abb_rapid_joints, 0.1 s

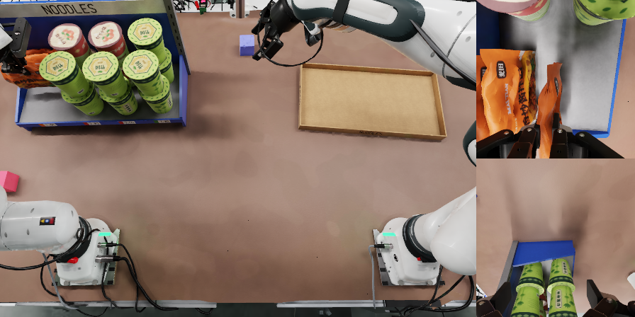R joints 42 13 -6 -100 39 129 105, 510 -24 344, -1 57 -82, -100 -1 1, 90. L joints 2 8 18 -119 0 129 107, 537 741 206, 0 5 -100, -100 -5 0, 15. Camera -91 13 1034, 35 1 -94, 0 -100 -1
T_ROB_R: MoveAbsJ [42.2,12.5,-6.3,-100.2,39.0,128.7,105.3], vmax, fine, tool0;
T_ROB_R: g_MoveTo 89.8;
T_ROB_L: MoveAbsJ [1.6,8.4,18.5,-118.7,-0.3,128.6,107.3], vmax, fine, tool0;
T_ROB_L: g_MoveTo 14.9;

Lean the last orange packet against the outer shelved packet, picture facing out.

T_ROB_L: MoveAbsJ [2.3,10.7,17.9,-119.0,-4.0,130.9,111.1], vmax, fine, tool0;
T_ROB_L: g_MoveTo 0.2;
